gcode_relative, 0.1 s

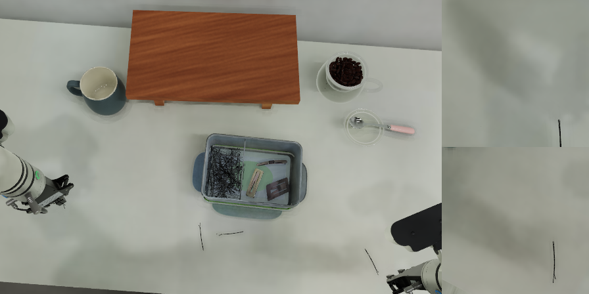R 136 -340 84, 0 0 -100, 39 -92 0, 18. L 284 291 90, 0 0 -100, 56 -83 0, 1. Camera 149 2 851, 30 -2 -95, -1 -100 2

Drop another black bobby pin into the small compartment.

T1 G91 G1 X5.5 Y2.0 Z-11.4 A0.0 B0.0 C0.0 S18.2
T2 G91 G1 X5.2 Y-23.8 Z0.3 A-0.2 B-0.5 C-0.1 S0.0
